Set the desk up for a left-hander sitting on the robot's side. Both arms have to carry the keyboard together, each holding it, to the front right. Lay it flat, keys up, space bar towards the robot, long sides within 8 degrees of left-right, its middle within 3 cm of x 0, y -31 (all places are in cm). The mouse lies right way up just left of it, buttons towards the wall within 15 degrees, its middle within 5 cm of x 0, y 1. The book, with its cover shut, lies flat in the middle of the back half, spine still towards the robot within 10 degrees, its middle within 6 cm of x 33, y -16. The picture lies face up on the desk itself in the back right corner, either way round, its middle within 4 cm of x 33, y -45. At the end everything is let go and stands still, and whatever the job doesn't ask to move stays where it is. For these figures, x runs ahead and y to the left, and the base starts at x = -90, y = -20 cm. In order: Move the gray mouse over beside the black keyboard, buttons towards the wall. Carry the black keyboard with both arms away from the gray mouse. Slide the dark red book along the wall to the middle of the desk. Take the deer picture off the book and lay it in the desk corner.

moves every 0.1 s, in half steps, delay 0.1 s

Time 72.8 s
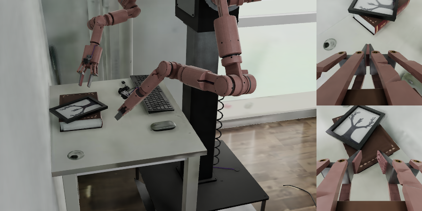C527 R415692681481576438404500529037e469626785 L462692603444576533551500586000e558625533 E500552

B508501519
B509501519
B509501519
B507500514
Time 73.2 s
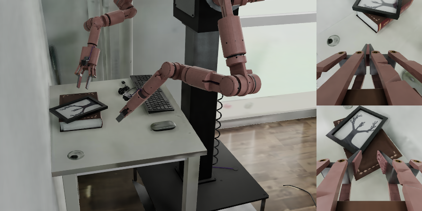C527 R414692675483576437403500526037e464626782 L463692599443576531548500588000e562625533 E500552

B505500509
hold
hold
hold
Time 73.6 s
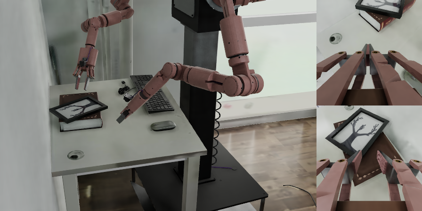C527 R413692672485576437403500524037e460626780 L464692597442576530546500589000e564625532 E500552

hold
R503500497e500500500
R509500488497496503500e501502498
R518502475494490506500e505504498
R528502463493488508500e506504494
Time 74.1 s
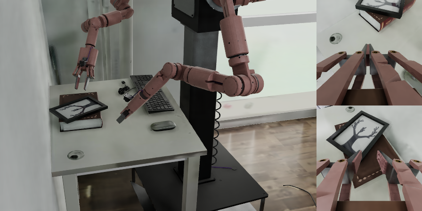C527 R413691670484574435402498522037e461626779 L464692597442576530546500589000e564625532 E500552

R536500454490486509500e509506493
R543500446487484512500e512506491
R549498441486484516500e514508492
R555498441485482518500e514508490
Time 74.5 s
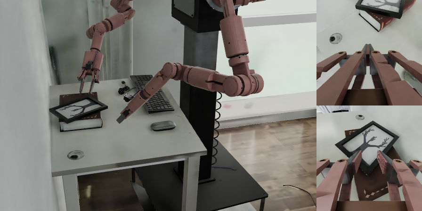C527 R421691659485567427401490511037e463627778 L464692597442576530546500589000e564625532 E500552

R558498440484484520500e515508488
R557496444485486522500e516508487
R560496447487486525500e517508487
R557496455487488525500e518508485
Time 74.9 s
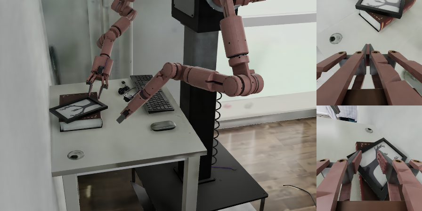C527 R433690646484555418404474501037e466629775 L464692597442576530546500589000e564625532 E500552

R554498462490490528500e517508487
R549500471492494529500e516506485
R546500479495496532500e518506485
R539504487498498535500e521508484
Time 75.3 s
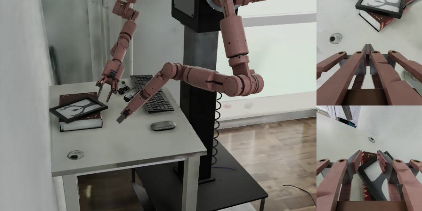C527 R444688639477544413412452499037e469630773 L464692597442576530546500589000e564625532 E500552

R536508496500500534500e518506485
R530506505501500537500e517506487
R521506512505502538500e516504487
R519506518510502538500e514504486
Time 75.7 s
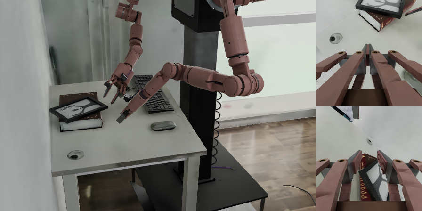C527 R450689639465536414430429499037e473631769 L464692597442576530546500589000e564625532 E500552

R515504523510504536500e513504488
R510502525510504536500e511502487
R507500526511504534500e509502488
R502498529512504532500e509502488
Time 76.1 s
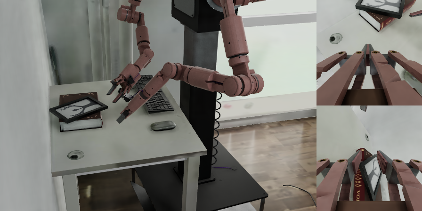C527 R452690644452531418453412494037e476632767 L464692597442576530546500589000e564625532 E500552

R501496526512504530500e508502490
R500494523511504528500e508502490
R501494522509502522500e505502493
R499494519508502518500e504502495
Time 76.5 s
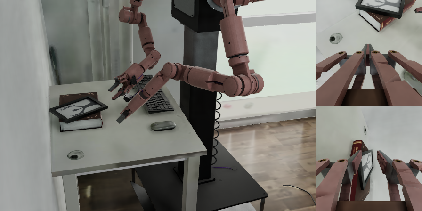C527 R451689650443526422474404487037e477632765 L464692597442576530546500589000e564625532 E500552

R500496513506502513500e504502495
R502498507502502507500e504502495
Re501500496
hold
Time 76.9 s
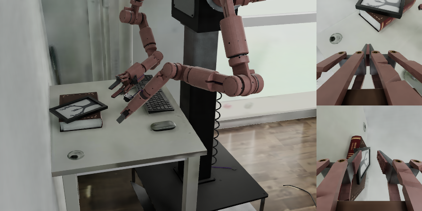C527 R451688653439524424481403484037e478632764 L464692597442576530546500589000e564625532 E500552

hold
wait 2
R496512494
R491522490
R491524490
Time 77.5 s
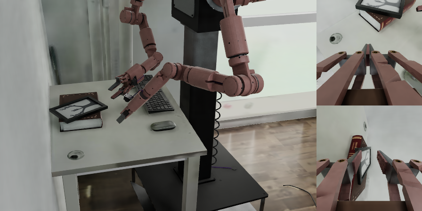C527 R450690652439524424481403484037e478632762 L464692597442576530546500589000e564625532 E500552

R491524490
R493518491
R493518491502498501500
R493522491
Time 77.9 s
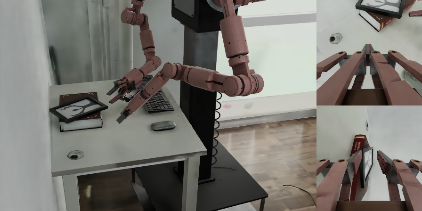C527 R448694650439524424482403484037e480631758 L464692597442576530546500589000e564625532 E500552

R491522490
R491524488
R495520490
R490510488
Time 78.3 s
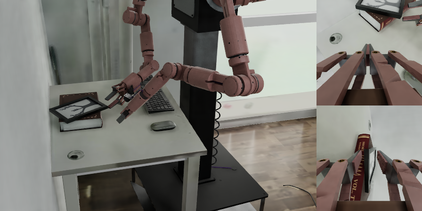C527 R446699648440525424482403483037e483630752 L464692597442576530546500589000e564625532 E500552

R483508483
R482508480
R482506480
R481506482
